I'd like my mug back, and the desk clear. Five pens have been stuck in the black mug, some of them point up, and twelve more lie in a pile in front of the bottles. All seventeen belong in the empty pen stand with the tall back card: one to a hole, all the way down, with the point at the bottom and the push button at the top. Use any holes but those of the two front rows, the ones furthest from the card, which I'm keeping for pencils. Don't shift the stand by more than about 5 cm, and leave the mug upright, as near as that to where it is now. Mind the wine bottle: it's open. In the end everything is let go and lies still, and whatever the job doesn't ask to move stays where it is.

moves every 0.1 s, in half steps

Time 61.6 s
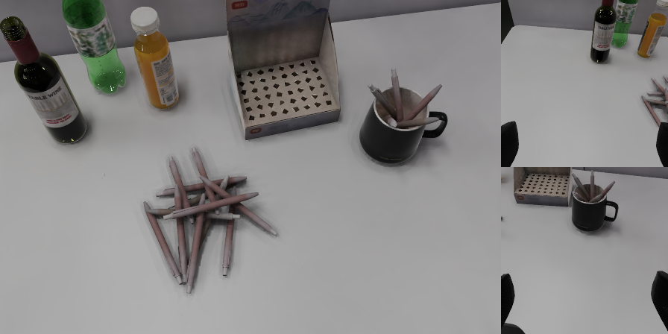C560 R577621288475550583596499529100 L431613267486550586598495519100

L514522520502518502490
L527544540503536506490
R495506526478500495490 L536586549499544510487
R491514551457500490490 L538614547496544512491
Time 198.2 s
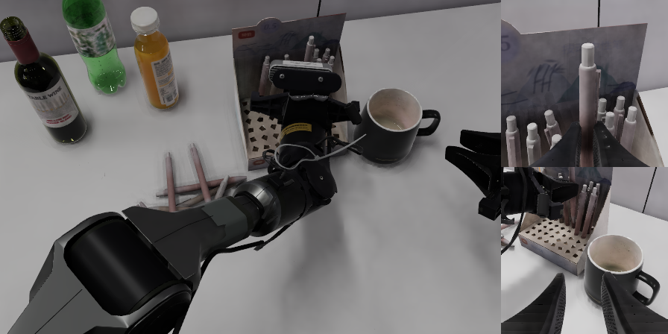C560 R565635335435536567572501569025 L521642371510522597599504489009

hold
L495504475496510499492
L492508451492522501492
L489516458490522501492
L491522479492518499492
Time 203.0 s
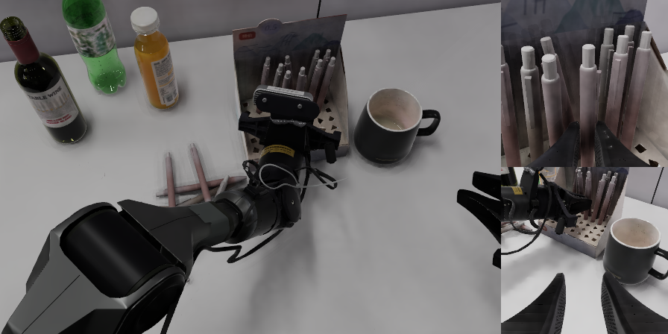C560 R566636320436537567573501569025 L520656368522527594597503476015

R497500494 L500500502500500500505
R497500494
R497500496 L498496502
hold
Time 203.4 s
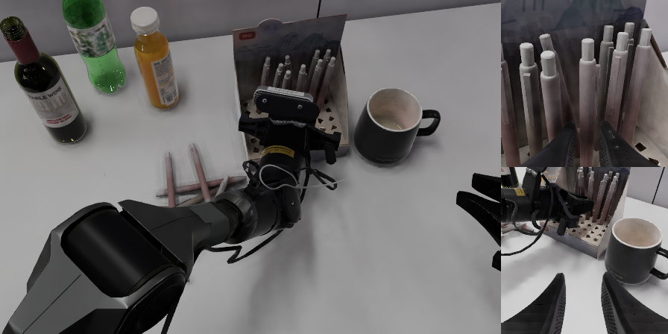C560 R566636319436537567572501569025 L520656368522527594597503476017

L494496485
L490494466
L472494438479508493500
L458486420458516484500
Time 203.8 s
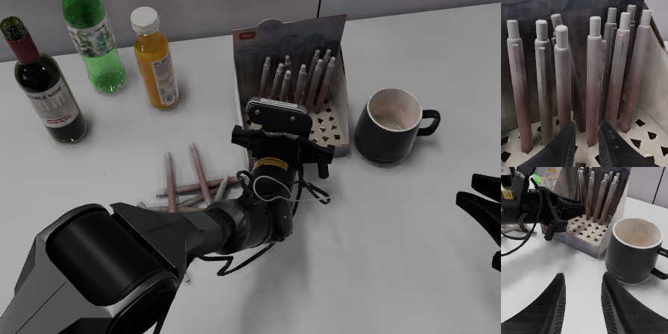C560 R566636319435536567572501569025 L517657361524533591597501474017

L435486413429518475500
L416494414411516472500
L396502420398506475500
L385506420392500478500
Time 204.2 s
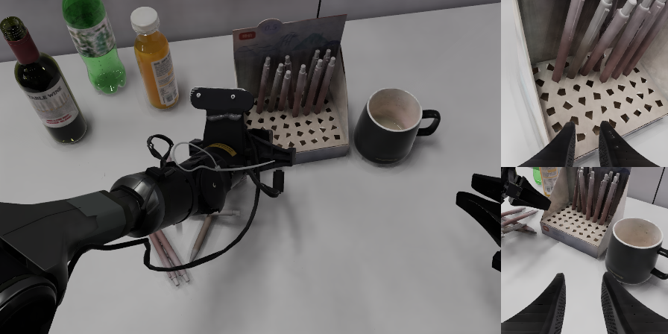C560 R566636319435536567572501569025 L503655349537566565593473475017

L376508433389492485500
L366504446388486493500
L369496469399482505500
L378494480408480510500
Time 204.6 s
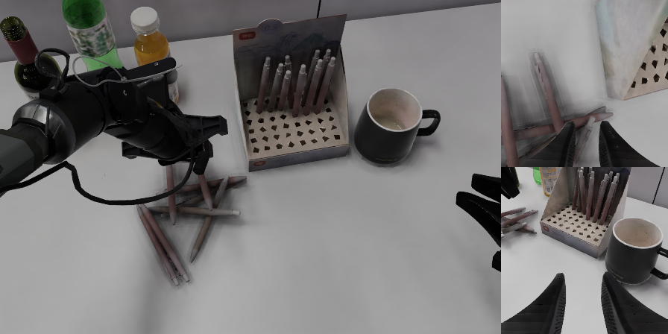C560 R566636319435536567572501569025 L481654344536591521593462503017

L399508485430486513500
L417514483450490512500
L449520487473496507500
L475522493486498502500
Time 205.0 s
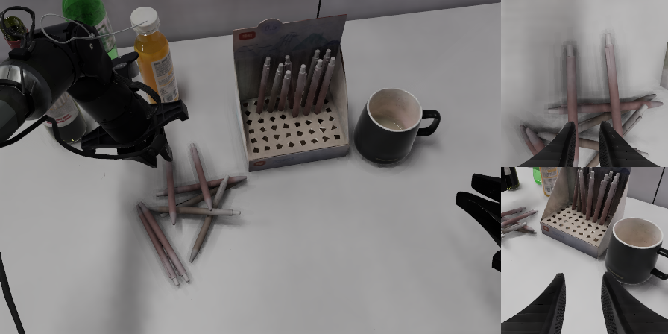C560 R566636319435536567572501569025 L469657343530595499594471518017

L491514495494500499500
L497506496
hold
hold
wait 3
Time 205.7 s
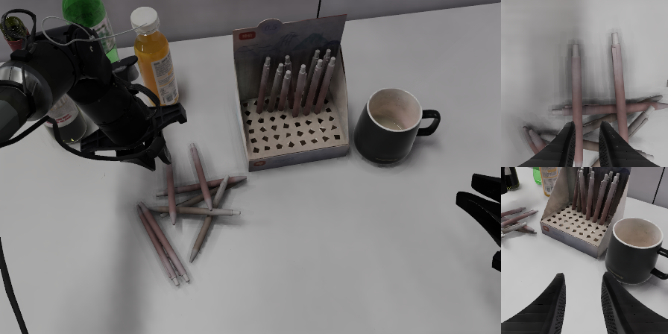C560 R566636319435536567572501569025 L468658343529596498594471518017

hold
hold
hold
hold
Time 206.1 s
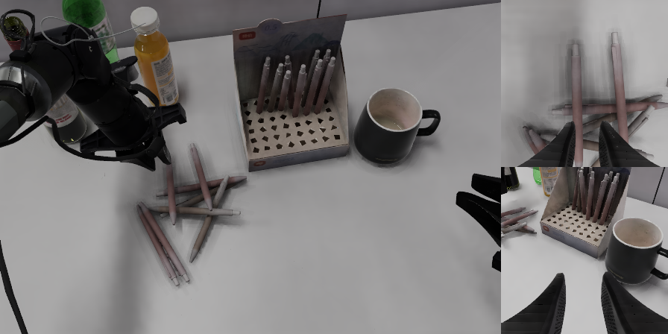C560 R566636319435536567572501569025 L468658343530595498594471518017

hold
L503530506496500499500
L504560513494500499500
L506572513494500499500
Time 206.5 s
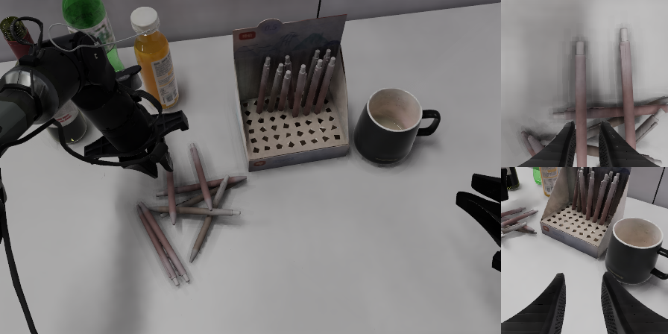C560 R566636319435536567572501569025 L469664342530595494594472519017

L510566515496500499500
L512546516
L512534514
L510522513
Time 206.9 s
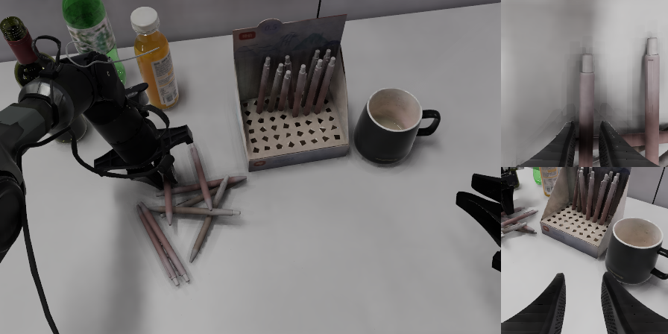C560 R566636319435536567572501569025 L469673343530595492594472521017

L513518510
L511512506
L510508501
L510506501
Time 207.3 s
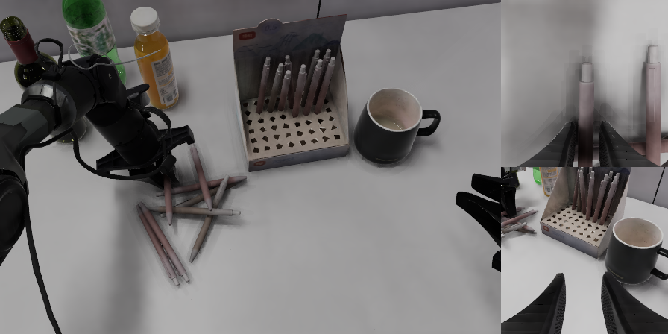C560 R566636319435536567572501569025 L469674343531595493594471521017

L510506501
L508506501
L508506501502502500483
L508506501502502500483
L506504499500500500492
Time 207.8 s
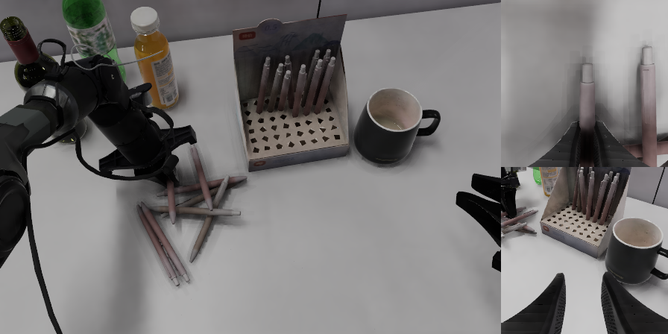C560 R566636319435536567572501569025 L470674344531595494594471520009

L502504498500500502492
L502504498500500502492
L500486498
L498470498
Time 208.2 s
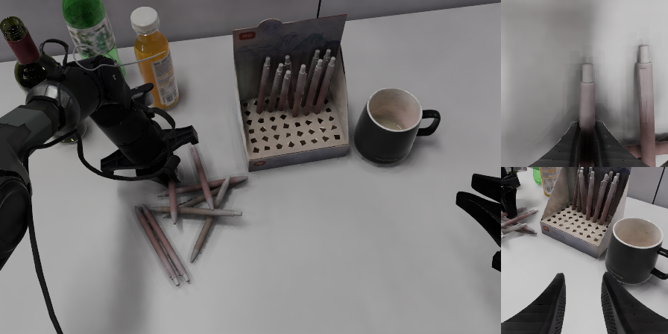C560 R566636319435536567572501569025 L471674344531595494594471520009

L501440496502498500492
L502412498506494501492
L510384497512494500492
L519370494514496500492
